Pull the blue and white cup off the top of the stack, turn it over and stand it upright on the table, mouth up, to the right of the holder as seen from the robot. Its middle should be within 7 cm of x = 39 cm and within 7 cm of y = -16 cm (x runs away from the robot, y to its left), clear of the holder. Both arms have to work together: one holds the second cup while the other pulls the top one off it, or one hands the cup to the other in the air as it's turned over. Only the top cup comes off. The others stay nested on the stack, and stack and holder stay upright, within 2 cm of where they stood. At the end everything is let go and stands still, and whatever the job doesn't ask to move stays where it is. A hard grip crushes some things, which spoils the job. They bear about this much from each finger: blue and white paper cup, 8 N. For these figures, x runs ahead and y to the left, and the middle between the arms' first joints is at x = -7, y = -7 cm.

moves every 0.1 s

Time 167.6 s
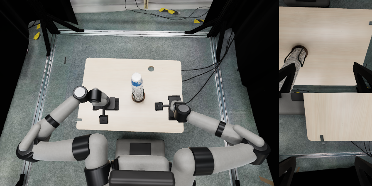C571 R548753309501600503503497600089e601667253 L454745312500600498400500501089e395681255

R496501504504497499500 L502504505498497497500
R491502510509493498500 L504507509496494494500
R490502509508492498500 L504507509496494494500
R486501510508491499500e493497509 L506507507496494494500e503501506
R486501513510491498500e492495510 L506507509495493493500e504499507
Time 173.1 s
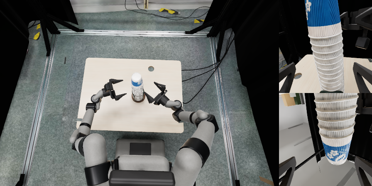C571 R515758347427492568433491426090e574698280 L477770352596493527528509404089e427731263

R489499500511489498500 L505499502493493489500
R491500499507493499500 L505500500495496493500
R493500499503497500500e501507498 L502501499498498497500
R494499498e504505497 L502499500
R497501498 L501498501
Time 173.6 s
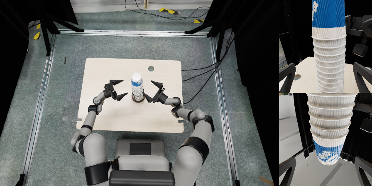C571 R511756348421486560440500420090e572702281 L479770352594488533533502406089e427733261

R502503498
R499503498
R498501499
R498501499
hold
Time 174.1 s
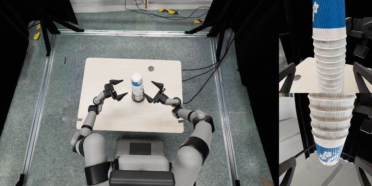C571 R512757347421487560439499420090e572702280 L479770352594487533534502406089e427733261

hold
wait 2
R495499502500499500500 L506499502500502500500
R490497505 L511497503500504500500
R488496508500498500500 L516496504500506500500
R484495508 L517497503500507501500
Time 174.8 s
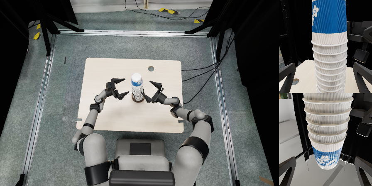C571 R508757348420488559441498419090e571702281 L482768353594486530530501405089e429733263

R485494509501498501500 L518498502500507501500
R489496509 L517499501500506501500
R490496509 L516499501500505501500
R490498507501499499500e498504501 L514499501500504501500
R490497508e499504500 L514500500500504501500
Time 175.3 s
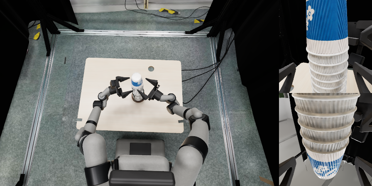C571 R503756352419488557443498418090e568703282 L488767355596486525525502403089e432732266

R493497506 L513500500500504501500
R493500503 L512500499499503501500
R493498505 L511500499500503501500
R491497505 L509501500
R493498505500499500500 L509499501
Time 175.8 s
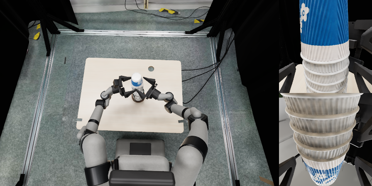C571 R499755353418488556444498417090e567704283 L493766355597486522522501402089e434732268

R496498506 L507499501500502501500
R496498506 L507500500
R497498505 L506501500
R497498505 L506502500
R498499505 L506501500
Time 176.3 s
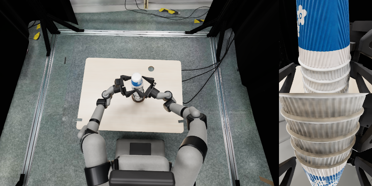C571 R497755355418488556444498417090e565704284 L495766355597485521521501402089e435732269

R497498505 L506501500
R496498504 L507501500
R496498505 L507501501
R497498506 L508500501
R497498506e499504500 L507500501
